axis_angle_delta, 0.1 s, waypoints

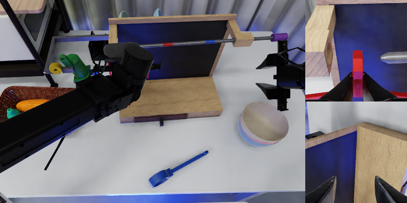R 367 -323 258, 64 20 -74, -74 -8 -66, 39. L 436 45 267, 94 6 -35, 6 -100 0, 10. Camera -4 -4 699, 55 -4 -84, -3 -100 3

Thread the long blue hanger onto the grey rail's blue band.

right position: -2.1 1.7 -1.5; rotation: -0.11 0.91 0.41 2.3; gripper: 4.0
left position: -1.2 -0.1 0.1; rotation: -0.74 -0.65 -0.20 0.4; gripper: 0.0
